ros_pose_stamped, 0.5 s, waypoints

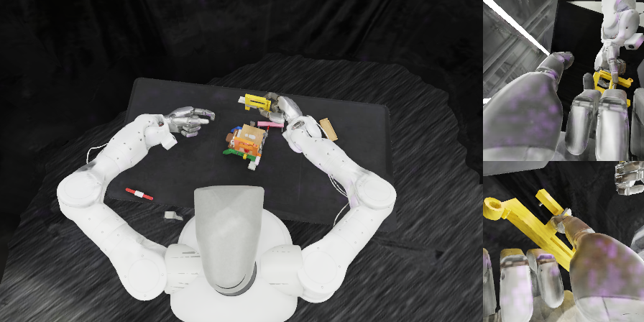R 588 -85 247, 26 84 -47, -96 27 -4, 9, tips -39 -87 194, -40 -102 194, -24 -78 98, -3 -82 92, 18 -87 80. L 485 100 333, -30 -92 24, 60 -37 -71, 30, tips -45 74 197, -44 111 197, -25 75 101, -5 78 96, 15 80 86. Camera 42 -27 1288, 30 1 -96, 2 -100 -1
right_pose: {position: {x: 0.5879, y: -0.0855, z: 0.2470}, orientation: {x: -0.526, y: 0.677, z: 0.296, w: 0.421}}
right_gripper: {position: 0.0093}
right_thumb: {thumb_x: -0.0394, thumb_y: -0.0865, thumb_z: 0.1937}
right_index: {index_x: -0.0396, index_y: -0.1022, index_z: 0.1944}
right_middle: {middle_x: -0.0236, middle_y: -0.0780, middle_z: 0.0982}
right_ring: {ring_x: -0.0026, ring_y: -0.0816, ring_z: 0.0919}
right_little: {little_x: 0.0175, little_y: -0.0867, little_z: 0.0802}
left_pose: {position: {x: 0.4851, y: 0.1001, z: 0.3334}, orientation: {x: 0.313, y: 0.532, z: -0.768, w: 0.173}}
left_gripper: {position: 0.0297}
left_thumb: {thumb_x: -0.0453, thumb_y: 0.0736, thumb_z: 0.1970}
left_index: {index_x: -0.0444, index_y: 0.1109, index_z: 0.1969}
left_middle: {middle_x: -0.0254, middle_y: 0.0749, middle_z: 0.1006}
left_ring: {ring_x: -0.0052, ring_y: 0.0776, ring_z: 0.0960}
left_little: {little_x: 0.0152, little_y: 0.0804, little_z: 0.0858}

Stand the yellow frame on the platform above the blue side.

right_pose: {position: {x: 0.5910, y: -0.0904, z: 0.2099}, orientation: {x: -0.505, y: 0.684, z: 0.305, w: 0.430}}
right_gripper: {position: 0.0000}
right_thumb: {thumb_x: -0.0398, thumb_y: -0.0860, thumb_z: 0.1940}
right_index: {index_x: -0.0396, index_y: -0.1021, index_z: 0.1943}
right_ring: {ring_x: -0.0027, ring_y: -0.0817, ring_z: 0.0918}
left_pose: {position: {x: 0.4853, y: 0.1001, z: 0.3333}, orientation: {x: 0.313, y: 0.532, z: -0.768, w: 0.173}}
left_gripper: {position: 0.0325}
left_thumb: {thumb_x: -0.0451, thumb_y: 0.0739, thumb_z: 0.1969}
left_index: {index_x: -0.0443, index_y: 0.1103, index_z: 0.1967}
left_little: {little_x: 0.0152, little_y: 0.0805, little_z: 0.0857}
